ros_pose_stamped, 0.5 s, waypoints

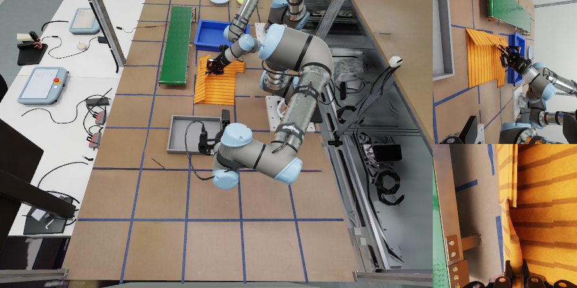R 475 117 65, 63 -7 -78, -77 9 -63, 12. L 407 640 311, -1 -94 -34, 0 -34 94, 88. Camera 469 1155 1027, -4 -49 -87, -100 1 4
right_pose: {position: {x: 0.4752, y: 0.1167, z: 0.0649}, orientation: {x: -0.627, y: 0.704, z: -0.249, w: 0.224}}
right_gripper: {position: 0.0119}
left_pose: {position: {x: 0.4066, y: 0.6401, z: 0.3110}, orientation: {x: 0.820, y: -0.003, z: -0.003, w: 0.573}}
left_gripper: {position: 0.0876}

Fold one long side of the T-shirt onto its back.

right_pose: {position: {x: 0.4711, y: 0.1172, z: 0.0602}, orientation: {x: -0.624, y: 0.701, z: -0.256, w: 0.231}}
right_gripper: {position: 0.0005}
left_pose: {position: {x: 0.4067, y: 0.6401, z: 0.3110}, orientation: {x: 0.819, y: -0.003, z: -0.002, w: 0.574}}
